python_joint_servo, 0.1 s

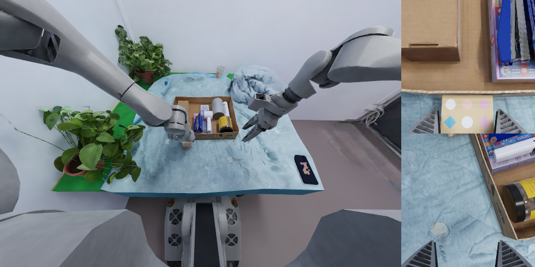R joints 63 -82 -120 -138 48 -59 42, 391 -201 185, 7 29 -95, 97 -26 -1, 70. L joints -60 28 148 -131 -153 -24 47, 438 105 52, 36 0 -93, -1 -100 0, 64. Base. Head 0 54. Camera 51 26 647, 59 -1 -81, 0 -100 1
right.servo_j([1.105, -1.439, -2.088, -2.403, 0.835, -1.026, 0.727])
right.gripper.move(0.070)
left.servo_j([-1.041, 0.490, 2.577, -2.292, -2.663, -0.414, 0.817])
left.gripper.move(0.064)
base.move(0.000, 0.000, 0.000)
head.move(0.000, 0.948)

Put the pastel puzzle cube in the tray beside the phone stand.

left.gripper.move(0.054)
